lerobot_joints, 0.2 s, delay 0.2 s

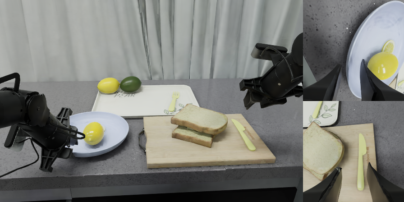R joints 2 63 -58 8 50 5, 292 -253 142, 60 11 -79, -2 -99 -15, 34. L joints -16 63 -39 2 34 -94, 269 208 47, 54 -17 -83, 79 -23 56, 28. Camera -273 59 426, 90 -8 -43, -9 -100 0
{"right_j1.pos": 2.3, "right_j2.pos": 63.0, "right_j3.pos": -58.2, "right_j4.pos": 7.7, "right_j5.pos": 50.3, "right_j6.pos": 4.6, "right_grip.pos": 35, "left_j1.pos": -16.5, "left_j2.pos": 63.1, "left_j3.pos": -39.2, "left_j4.pos": 2.1, "left_j5.pos": 34.2, "left_j6.pos": -94.4, "left_grip.pos": 28}

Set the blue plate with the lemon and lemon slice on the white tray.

{"right_j1.pos": 2.3, "right_j2.pos": 63.0, "right_j3.pos": -58.2, "right_j4.pos": 7.7, "right_j5.pos": 50.3, "right_j6.pos": 4.6, "right_grip.pos": 34, "left_j1.pos": -16.7, "left_j2.pos": 65.6, "left_j3.pos": -38.0, "left_j4.pos": 2.8, "left_j5.pos": 30.4, "left_j6.pos": -94.6, "left_grip.pos": 28}
